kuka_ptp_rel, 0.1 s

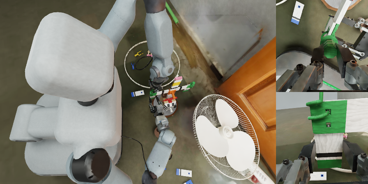R joints 150 -64 130 76 36 20 -44, 271 191 272, -23 96 -14, 97 23 -2, 42. L joints -77 -67 136 -131 150 -2 -29, 264 189 367, -7 0 -100, 58 -81 -4, 17. Camera 159 -190 1290, 1 38 -93, 100 -3 0

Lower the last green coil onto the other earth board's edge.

R: GRIP(0.0)
L: PTP_REL {A1 -0.39, A2 -2.21, A3 0.86, A4 0.03, A5 6.20, A6 4.05, A7 2.50}
L: GRIP(0.0)
